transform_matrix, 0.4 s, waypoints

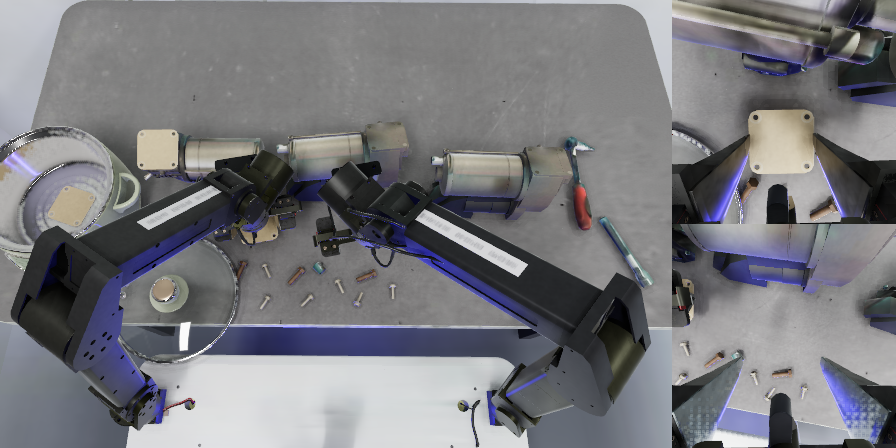R 274 -60 121, 30 6 -95, 20 -98 0, 83. L 319 135 41, 23 7 -97, 20 -98 -2, 70. Camera 9 -13 861, 35 0 -94, 0 -100 0
right matrix: 0.933 0.204 0.295 0.274 0.195 -0.979 0.060 -0.060 0.301 0.002 -0.954 0.121; gripper: 0.083
left matrix: 0.952 0.199 0.234 0.319 0.188 -0.980 0.066 0.135 0.242 -0.019 -0.970 0.041; gripper: 0.070

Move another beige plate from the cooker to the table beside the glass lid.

left matrix: 0.944 0.205 0.257 0.325 0.193 -0.979 0.073 0.126 0.266 -0.020 -0.964 0.027; gripper: 0.055
